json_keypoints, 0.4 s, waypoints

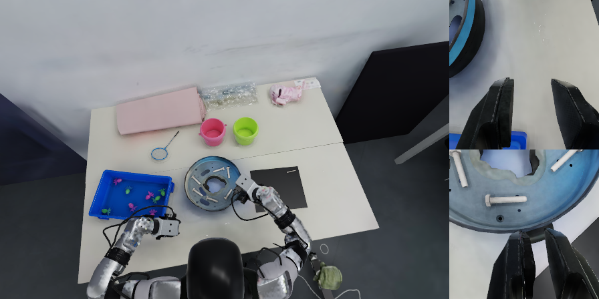R 318 -104 104, 38 45 -81, 77 -63 1, 19. L 199 149 109, 3 -61 -79, -98 15 -16, 31. Camera 40 -27 1061, 44 -2 -90, -7 -100 -2
{"right": {"points": [273.0, -158.0, 201.5, 303.2, -91.6, 104.3, 333.1, -116.1, 104.5]}, "left": {"points": [194.6, 222.5, 204.0, 173.6, 153.3, 104.9, 223.4, 145.6, 112.9]}}

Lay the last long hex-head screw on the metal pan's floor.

{"right": {"points": [267.7, -207.9, 203.7, 298.4, -138.5, 108.6, 329.0, -163.6, 108.4]}, "left": {"points": [194.6, 222.5, 204.0, 172.8, 153.5, 104.7, 223.9, 145.5, 112.8]}}
